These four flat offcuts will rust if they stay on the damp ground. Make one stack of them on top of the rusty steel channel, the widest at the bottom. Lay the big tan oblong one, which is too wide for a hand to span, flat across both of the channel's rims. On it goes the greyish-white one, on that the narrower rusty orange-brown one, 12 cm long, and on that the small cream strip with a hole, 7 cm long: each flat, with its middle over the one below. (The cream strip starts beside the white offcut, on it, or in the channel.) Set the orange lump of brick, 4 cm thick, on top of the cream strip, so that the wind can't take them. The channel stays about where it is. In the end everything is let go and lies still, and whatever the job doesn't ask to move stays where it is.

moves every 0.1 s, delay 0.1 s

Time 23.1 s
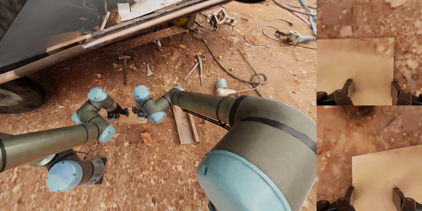C564 R466688320487599501401487505061 L430690318510599501401510491060

R498502499
R498502499
R498502499
R498502499
R498502499
R498502499
R498502499
R499501499 L501499500
R498500499 L501498500
R498500499 L501497500
R498499499 L502496500
R498497499 L503494501
R498495499 L503492501
R497492499 L503490502
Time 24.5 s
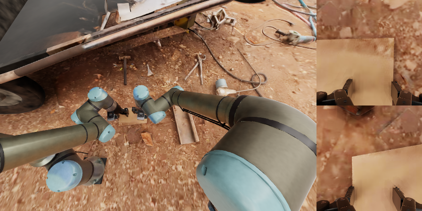C564 R466688320487599501401487505061 L429689318510600500401510491060

R497491500 L504489502
R497494500 L504492502
R497497500 L504494502
R497499499 L504496502
R497499499 L504496502
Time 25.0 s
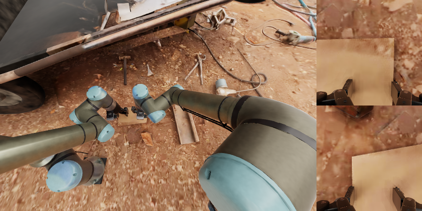C564 R466686320487599501401487505061 L429687318509600500401509491061

R497499500 L504497502
R497499500 L505497502
R497499500 L505497502
R497499499 L504497502
R497499499 L504497502
R497499499 L504497502
R497499499 L504497502
R497499499 L504497502
R498496499 L506493501
R500493499 L507490501
R503489499 L511487501
R506489499 L514486502
R510488499 L518486501
R513489498500499501500 L521485500
R516491499 L520488499
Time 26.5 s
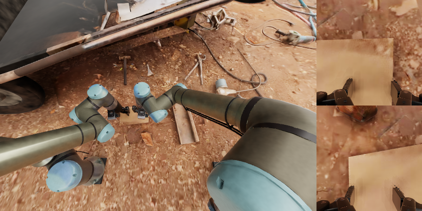C564 R469681319487599501401487505060 L434683317510599500401510491060

R516495498 L518491499500499500500
R514495498 L517492500
R514496498499499500500 L517493500
R515496499 L517494499
R515497499 L518494499
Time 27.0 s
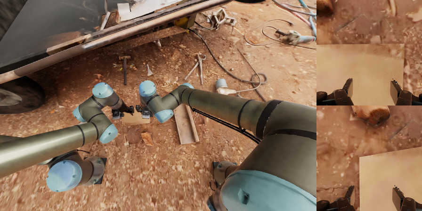C564 R475678319486599501401486503060 L442679317510599500401510490060

R511498498 L514496499
R511499498 L514497499501499500500
R513499498 L515498499
R515499499 L519497499
R511499499500499500500 L514497499
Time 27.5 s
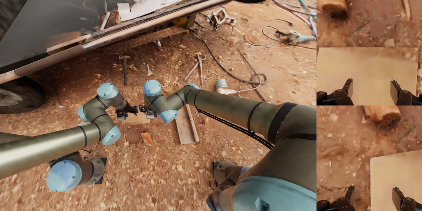C564 R481676318486599500401486503060 L449678316510599501401510489060

R511500499 L514498499
R512500499 L515499499
R515501499 L519499499
R510501499 L514499499500499500500
R511501499 L514499499
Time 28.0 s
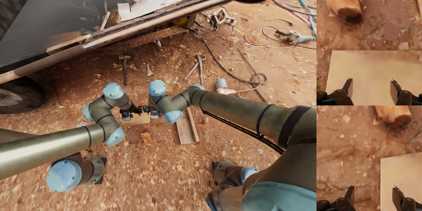C564 R486676317487599500401487502060 L456677315510599501401510489060

R512500499 L515500499
R515500499500499500500 L518499499
R510501499 L514499499
R510501499 L514499499
R512501498 L516499499
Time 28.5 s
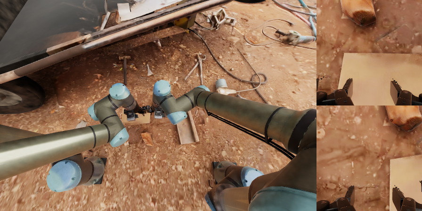C564 R491676317487599500401487501060 L462677315510599501401510488060

R515500498 L520499499500499500500
R510500499 L515498499
R509500499 L515498499
R510499499500499501500 L516498499
R514499498 L520498498
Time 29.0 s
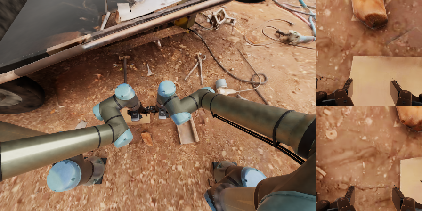C564 R497676316487599500401487502060 L468677314509600501401509487060

R510499499 L516498499
R509499499 L516498499
R510499499500499501500 L517498499
R514499498 L520498498500499499500
R509499498 L515498498
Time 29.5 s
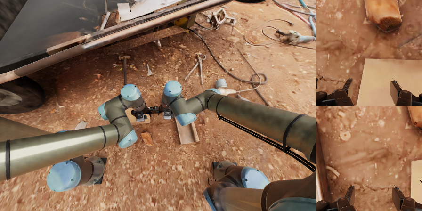C564 R504676316487599500401487501060 L474677313509600501401509487060

R509500498 L515498498
R511500498 L516498499
R515500498500499501500 L520498499
R510500499 L516498499
R509500499 L515498499
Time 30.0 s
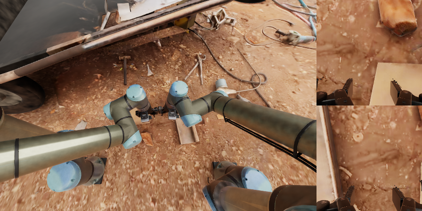C564 R510676315487599500401487500060 L481677312510600501401510486060

R510500498 L516498498
R514500498 L520498498
R510500498 L516498498
R510500499500499501500 L516498498500499499500
R511499498 L517498498
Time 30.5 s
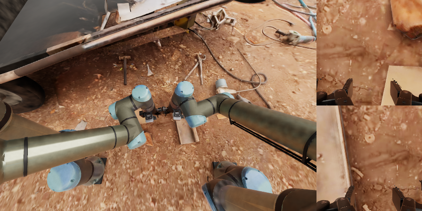C564 R515676315487599500401487500060 L486677312510600501402510486060

R514500498 L520498498
R510500498 L515498498
R509500498 L515498498
R511500498500499500500 L517498498
R514500498 L520498498
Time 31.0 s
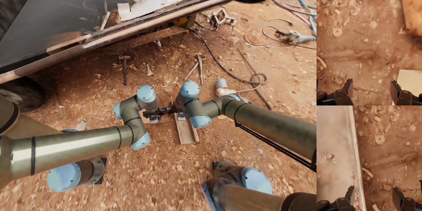C564 R521676314487599500401487499060 L492677311510599501402510485060

R510500498 L516498498
R510500498 L516498498
R511500498 L517498498501499500500
R514500498500499501500 L520498498
R510500498 L515498498
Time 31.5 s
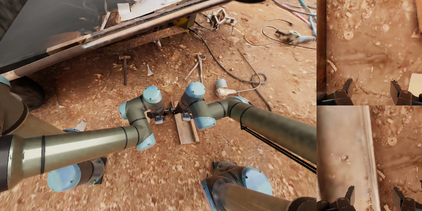C564 R528676314487599500401487498060 L498677310510600501402510484060

R510500498 L515498498
R511500498 L516498498
R514500498 L519498497
R510500498 L515498498
R510500498500499501500 L515498498
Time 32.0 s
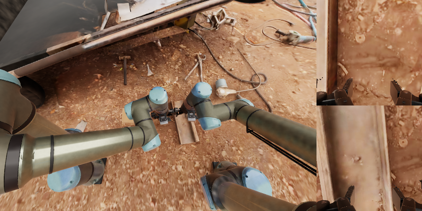C564 R534675313487599500401487498060 L505677310509600502402510483060

R511500498 L517498498
R514500497 L520498497500499499500
R509500498 L515499498
R509500498 L515499498
R510501498 L515499498
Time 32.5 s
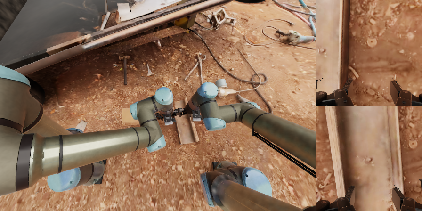C564 R540675313487599500401487497060 L510677309510600501402510482060

R512501497499499501500 L518498498
R510501497 L515498498
R509501498 L514498498
R508501498 L513499498
R507502498 L513499498
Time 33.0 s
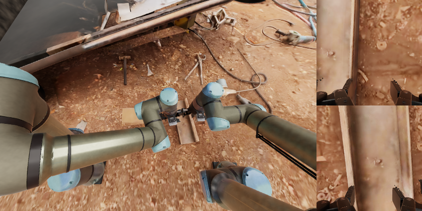C564 R545675312486599499401486496060 L516677308510600501402510482060

R506502498 L512500498
R505502498 L511499499
R504501499 L510499499
R503501499500499500500 L509499499
R503502498 L509499498500499499500
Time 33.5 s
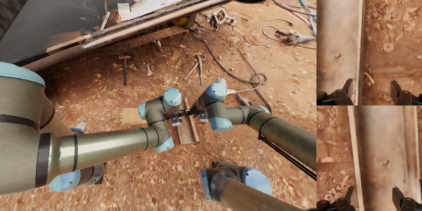C564 R548676312487599499401487496060 L519677308510600501402510482060

R503502498 L509499498
R503502498 L508499498
R502502498 L508499499
R502502498 L507499499
R502502499 L507499500
